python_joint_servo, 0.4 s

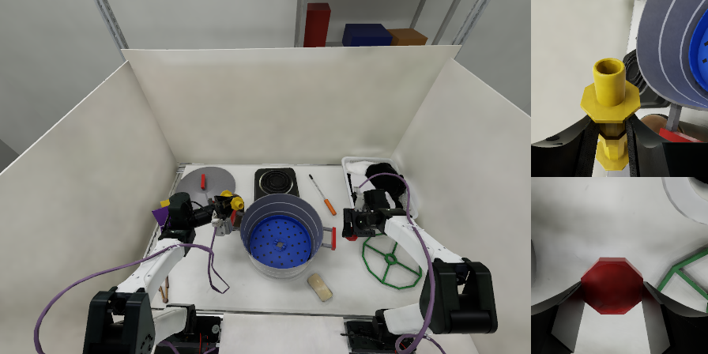R joints 2 86 56 -34 -8 1, 317 -270 91, 42 16 -89, 8 -99 -14, 56. L joints -1 72 39 17 61 72, 353 172 242, 46 -88 -13, -52 -15 -84, 24. Camera -75 35 873, 65 4 -76, 3 -100 -2
right.servo_j([0.034, 1.506, 0.978, -0.594, -0.141, 0.022])
right.gripper.move(0.056)
left.servo_j([-0.014, 1.260, 0.686, 0.300, 1.062, 1.254])
left.gripper.move(0.024)

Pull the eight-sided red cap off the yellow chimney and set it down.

right.servo_j([0.106, 1.525, 0.815, -0.347, -0.008, 0.009])
right.gripper.move(0.015)
left.gripper.move(0.000)
